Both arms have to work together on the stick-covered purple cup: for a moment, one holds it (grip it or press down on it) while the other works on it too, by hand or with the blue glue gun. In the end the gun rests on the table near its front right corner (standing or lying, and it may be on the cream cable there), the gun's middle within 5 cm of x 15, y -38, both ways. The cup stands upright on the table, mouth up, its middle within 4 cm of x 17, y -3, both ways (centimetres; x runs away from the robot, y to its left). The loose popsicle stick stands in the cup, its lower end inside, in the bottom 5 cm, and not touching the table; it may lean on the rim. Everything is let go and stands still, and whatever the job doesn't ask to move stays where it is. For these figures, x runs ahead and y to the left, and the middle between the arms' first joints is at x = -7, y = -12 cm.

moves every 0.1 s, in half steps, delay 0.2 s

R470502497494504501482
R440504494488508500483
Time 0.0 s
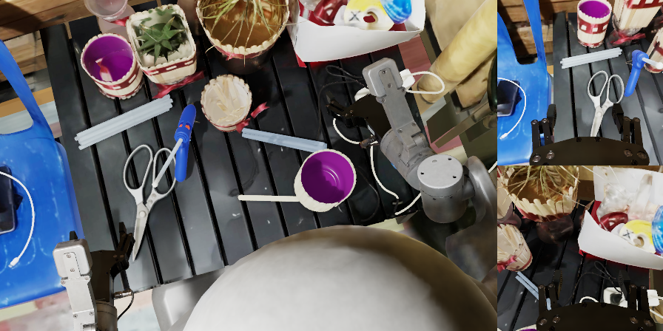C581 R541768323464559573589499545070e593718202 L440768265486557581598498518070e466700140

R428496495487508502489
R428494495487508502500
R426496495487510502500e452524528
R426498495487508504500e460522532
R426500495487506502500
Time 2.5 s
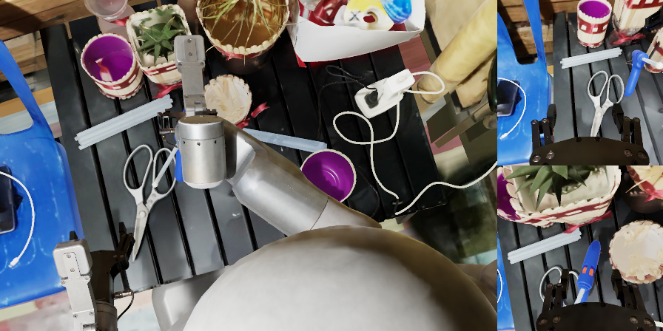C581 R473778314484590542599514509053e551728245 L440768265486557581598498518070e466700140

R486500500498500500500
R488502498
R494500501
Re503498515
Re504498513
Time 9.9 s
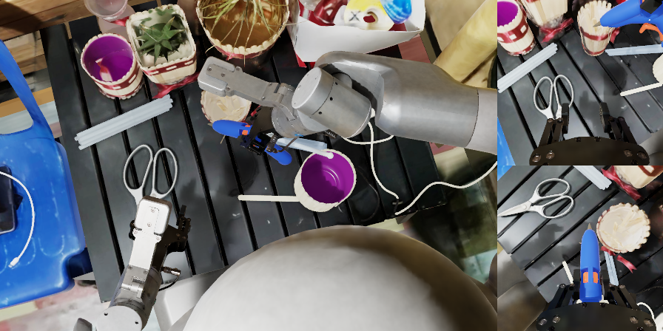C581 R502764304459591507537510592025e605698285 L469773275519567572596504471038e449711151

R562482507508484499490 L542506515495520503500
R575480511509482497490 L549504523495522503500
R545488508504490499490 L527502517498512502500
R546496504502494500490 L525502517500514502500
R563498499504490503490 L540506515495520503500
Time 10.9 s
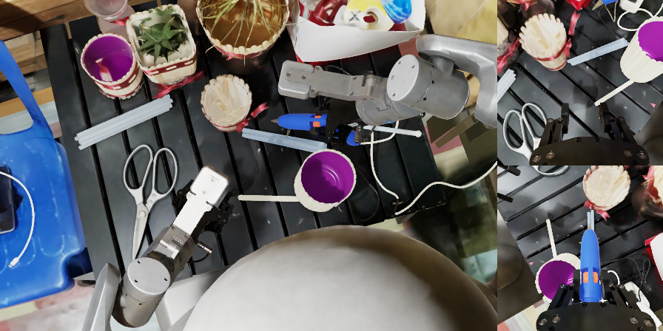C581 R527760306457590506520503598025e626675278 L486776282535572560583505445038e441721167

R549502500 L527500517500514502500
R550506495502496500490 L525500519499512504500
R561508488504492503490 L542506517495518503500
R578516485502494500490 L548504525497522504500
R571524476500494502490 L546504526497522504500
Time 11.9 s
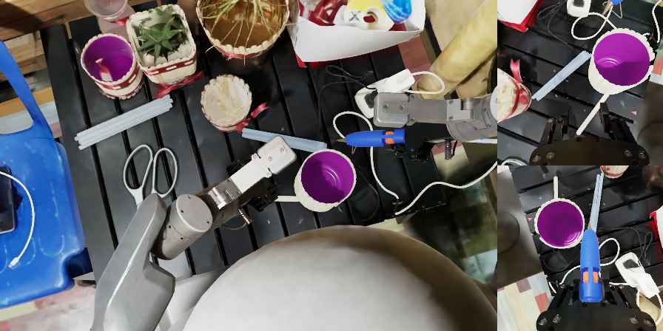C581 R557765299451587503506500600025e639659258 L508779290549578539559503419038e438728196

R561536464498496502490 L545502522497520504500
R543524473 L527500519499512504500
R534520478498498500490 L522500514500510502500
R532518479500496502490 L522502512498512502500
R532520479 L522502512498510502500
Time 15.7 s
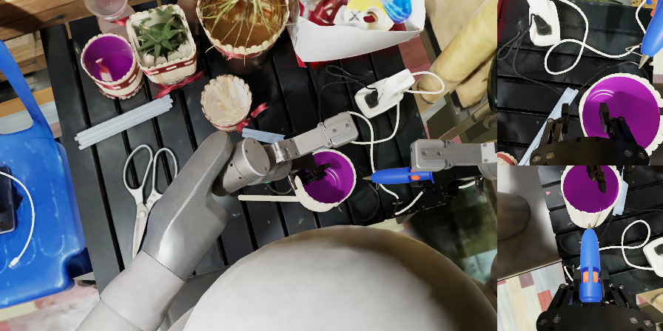C581 R567778288446584500499500600025e639658257 L530792299554581522537500407038e449729221

hold
hold
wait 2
L500500500500500502462
L500500500500500502462
L502498502500500500475
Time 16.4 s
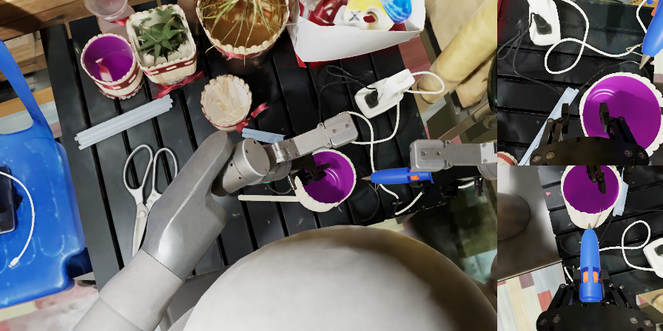C581 R567778287446584500499500600025e639658257 L529792299553582522538500407025e448728221

L500498500500500500492
L502498500500500500492
L502498500500500500492
hold
hold
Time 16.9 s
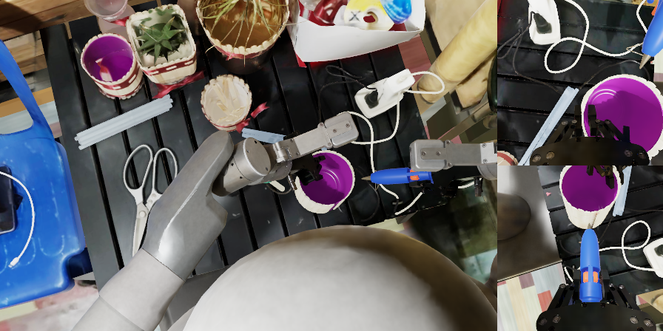C581 R567778287446584500499500600025e639658257 L529792299553582522537500407008e448728221

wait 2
R494500499
R488498498
R488498498
R488498500
R486498500
R488496500
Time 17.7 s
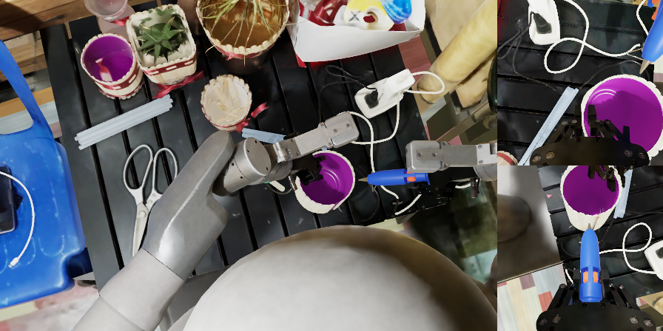C581 R566778287446584500499500600025e639659257 L529792299553582522537500407008e448728221

R489498502
R489498504
R487496504
R487496506
R485496505
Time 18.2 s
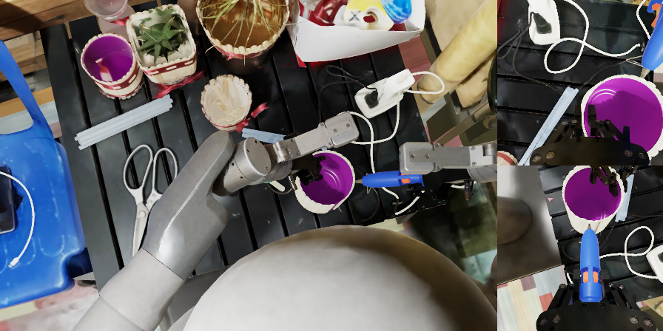C581 R563778286446584499499500600025e639659258 L529792299553582522538500407008e448728221

R500500500500500500490
R500500500
hold
hold
hold
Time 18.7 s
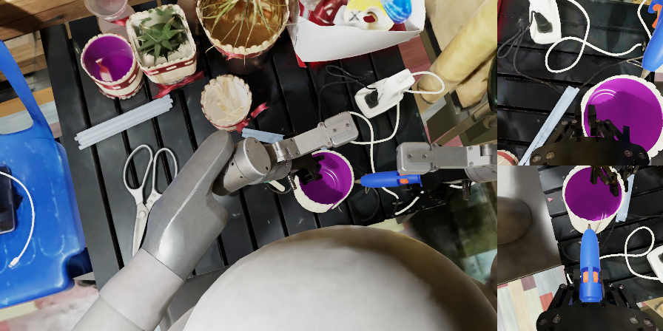C581 R563778286447585499499501600025e639660258 L529792299553582522538500407008e448728222

R498506502
R498514502
R498518500
R498518500
R498516500
R498514500
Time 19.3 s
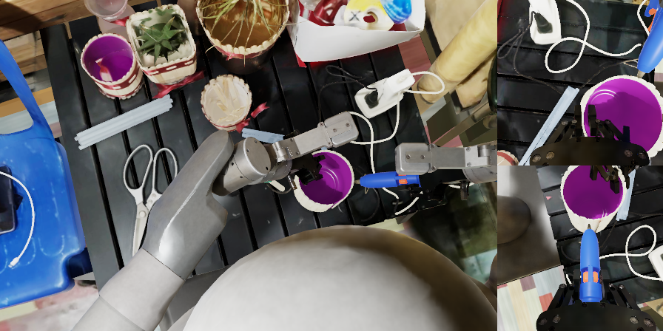C581 R563782286447585499500501600025e638662260 L529792299553582522538500407008e448728222

R498510500
R498512500
R498514500
R498510500
R498504500
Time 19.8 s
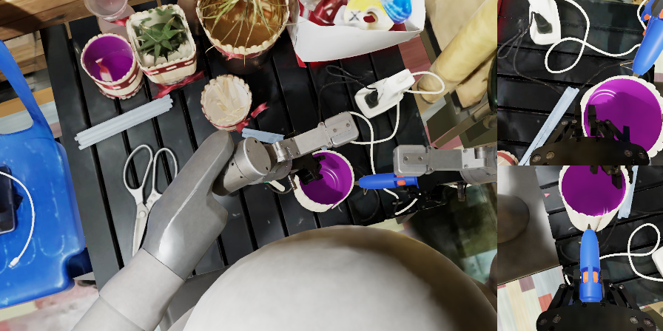C581 R563785286447585499500501600025e637664261 L529792299553582522538500407008e448728222

hold
hold
hold
R500500500
hold
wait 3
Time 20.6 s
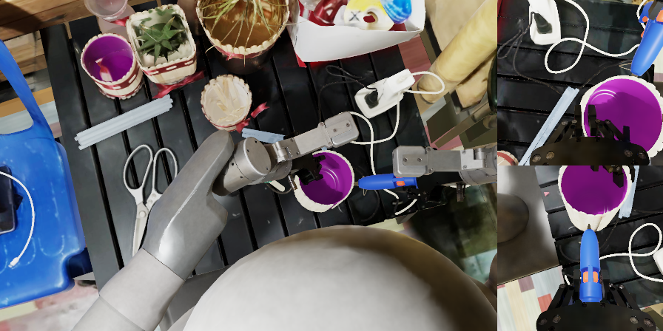C581 R563786286447585499499500600025e637665262 L529792299553582522538500407008e447728220

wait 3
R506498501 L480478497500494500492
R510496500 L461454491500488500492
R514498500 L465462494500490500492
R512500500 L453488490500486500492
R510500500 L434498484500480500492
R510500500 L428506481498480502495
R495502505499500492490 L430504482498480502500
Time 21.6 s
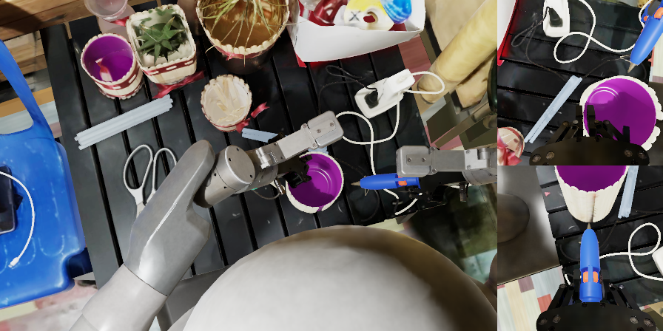C581 R564785286446584499499500600025e637664262 L519784296551581528548500412000e442729213

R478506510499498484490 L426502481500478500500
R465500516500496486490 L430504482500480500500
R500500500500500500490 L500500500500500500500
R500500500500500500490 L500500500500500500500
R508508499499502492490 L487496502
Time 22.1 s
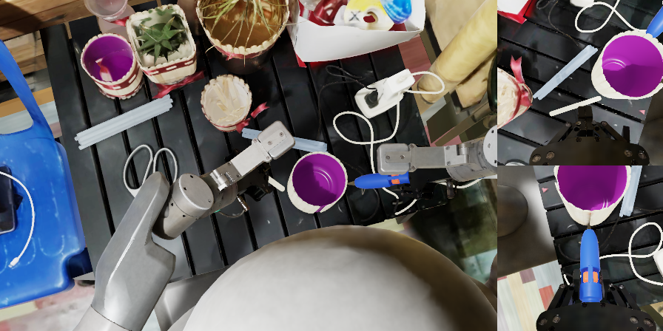C581 R560785287451587498498501600025e636666264 L507785293547582533559499419000e437728201

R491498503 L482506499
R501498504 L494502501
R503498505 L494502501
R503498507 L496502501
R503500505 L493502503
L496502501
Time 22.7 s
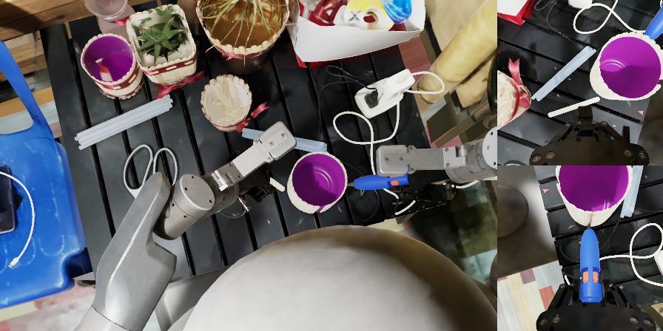C581 R561786287454589498498501600025e636666264 L506784293547581535559500420000e437728202

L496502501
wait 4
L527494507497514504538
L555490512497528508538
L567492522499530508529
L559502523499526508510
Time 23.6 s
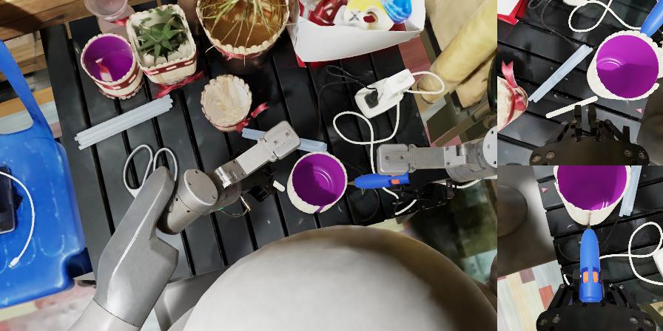C581 R561786287454589498498501600025e636666264 L509785293548583530554499416018e437728205

L538504517499516504500
L524512514
L517524507
L517524505
L516520503
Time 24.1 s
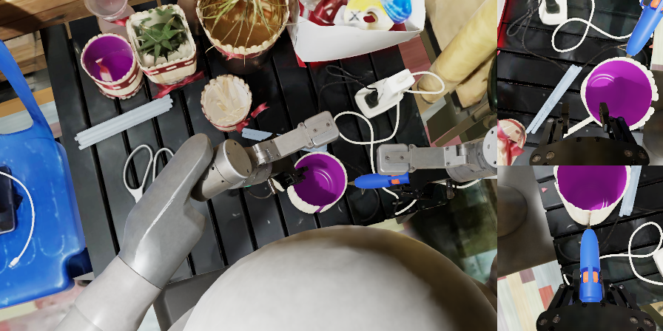C581 R561786287454589498498501600025e636666264 L520786297548585522541500409037e441727219

L514514500
L510512500
L510512500
L510512500
L510512500
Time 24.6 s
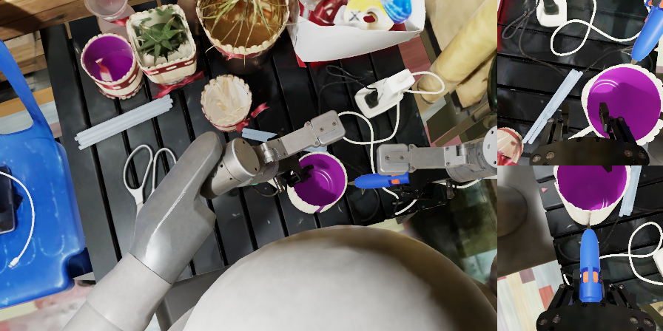C581 R561786287454589498498501600025e636666264 L522791298548585522541500409037e444728220

L510512500
L508508499
L506504499
L504502499
hold
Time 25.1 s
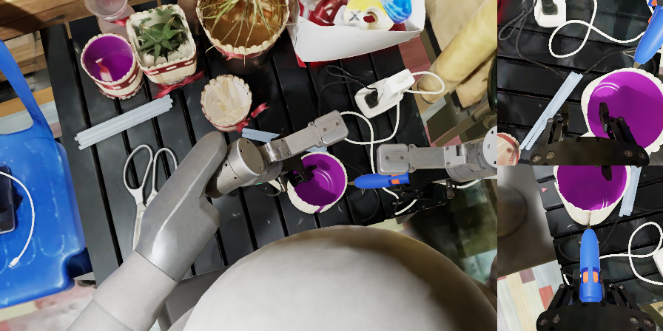C581 R561786287454589498498501600025e636666264 L524793298548585522541500409037e446728221

hold
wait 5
L500500500500500500462
L500500500500500500462
L500500500500500500476
L500500500500500500494
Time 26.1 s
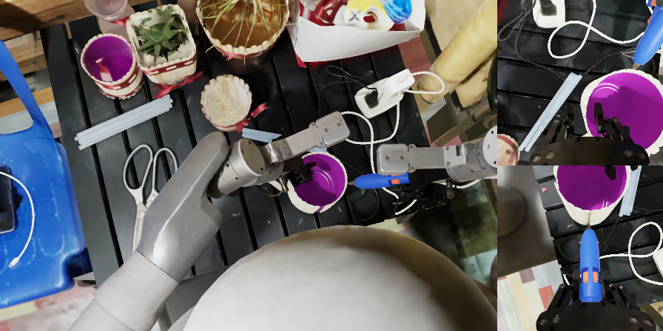C581 R561786287454589498498501600025e636666264 L524793298548585522541500409007e446728221

L500500500500500500494
L500500500500500500494
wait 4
L500490500
L500482500
L492474499502498500494
L482472499502496500494
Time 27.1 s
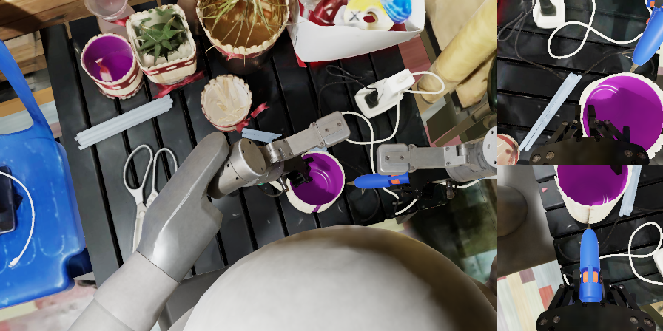C581 R561786287454589498498501600025e636666264 L524792298548585521541499409007e446728220

R487502506499498496490 L459480489500488500494
R474502512500496490490 L438488481500482500494
R470498511501496494490 L451496481498486500494
R470498509501496494490 L448500483498484500494
R472502511502498490490 L438498483500480500494
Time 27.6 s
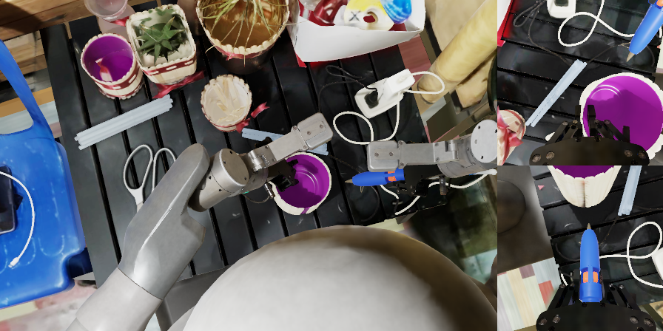C581 R558787289458591497497502600025e635669266 L515788295546585526549500413007e440728213

R470500509501498494490 L448502483498486500494
R474502508501498496490 L451500481498486500494
R476504508501496492490 L436498481500482500494
R481502507 L448500483500486500494
R483504505500498498490 L451502479500484500494
